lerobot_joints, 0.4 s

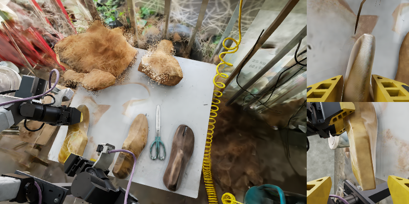R joints 75 106 55 20 10 79, 151 166 103, 38 78 -50, 6 -56 -83, 72. L joints 8 83 45 -39 30 -10, 276 265 67, 27 -47 -84, 17 -84 52, 36. Camera 158 -73 762, 36 12 -93, 31 -95 0
{"right_j1.pos": 75.5, "right_j2.pos": 105.6, "right_j3.pos": 55.5, "right_j4.pos": 19.5, "right_j5.pos": 9.7, "right_j6.pos": 78.6, "right_grip.pos": 76, "left_j1.pos": 8.2, "left_j2.pos": 82.9, "left_j3.pos": 45.0, "left_j4.pos": -38.7, "left_j5.pos": 30.2, "left_j6.pos": -9.8, "left_grip.pos": 39}

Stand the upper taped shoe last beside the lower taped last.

{"right_j1.pos": 75.4, "right_j2.pos": 105.8, "right_j3.pos": 56.5, "right_j4.pos": 20.2, "right_j5.pos": 10.3, "right_j6.pos": 78.5, "right_grip.pos": 77, "left_j1.pos": 8.0, "left_j2.pos": 82.1, "left_j3.pos": 44.9, "left_j4.pos": -41.7, "left_j5.pos": 31.7, "left_j6.pos": -10.2, "left_grip.pos": 0}
